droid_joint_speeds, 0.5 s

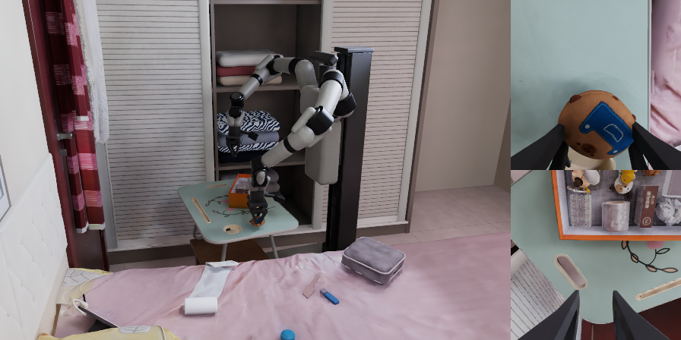R joints -72 80 -85 -118 -30 -26 -58, 310 -243 192, 1 0 -100, 48 88 1, 27. L joints -61 43 -90 -89 -62 -37 -36, 348 156 37, 0 -1 -100, 15 99 -1, 46. Camera 927 1695 851, -33 -88 -34, -94 35 0

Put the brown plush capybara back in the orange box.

[0.00, 0.00, 0.00, 0.00, 0.00, 0.00, 0.00, 0.70, -0.32, -0.06, -0.01, -0.36, 0.34, -0.11, -0.32, 1.00]
